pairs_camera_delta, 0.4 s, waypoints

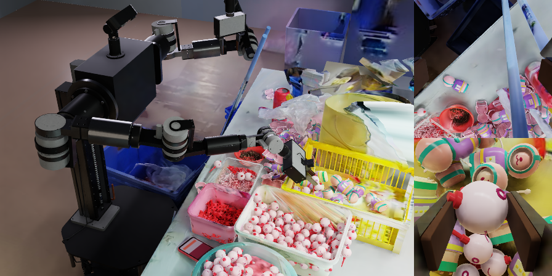R 405 156 1810, 69 58 44, -13 69 -71, 31. L 106 -408 2211, 2 82 57, 88 -29 38, 74. Camera 1271, 0 -83 -56

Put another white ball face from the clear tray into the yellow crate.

R: position x=+1 y=+6 z=+1 rotation rx=+0.5 ry=+1.2 rz=+0.4 grip=-12
